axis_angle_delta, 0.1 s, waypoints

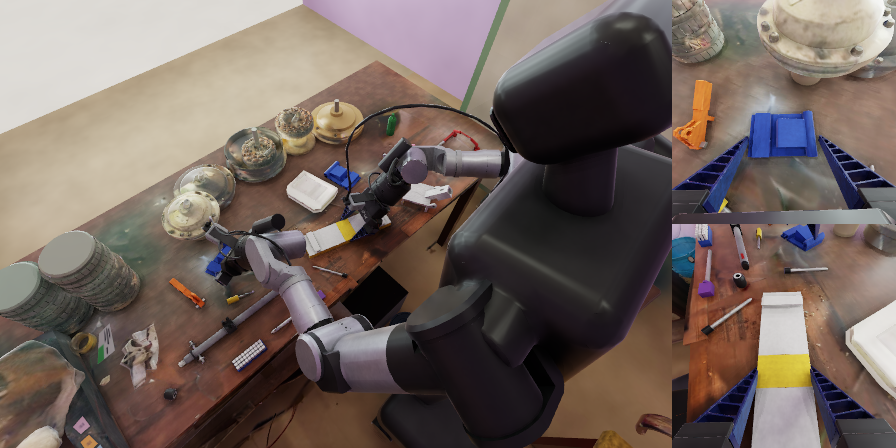R 397 -30 15, 26 66 -70, 93 -36 0, 70. L 569 275 31, 66 22 -71, 31 -95 0, 103. Camera 49 386 910, 37 -39 -85, -72 -69 0

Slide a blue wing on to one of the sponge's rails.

right position: 0.0 0.0 0.0; rotation: 0.62 -0.16 -0.77 0.1; gripper: 2.8
left position: 0.8 0.3 -0.9; rotation: 0.37 -0.48 -0.80 0.9
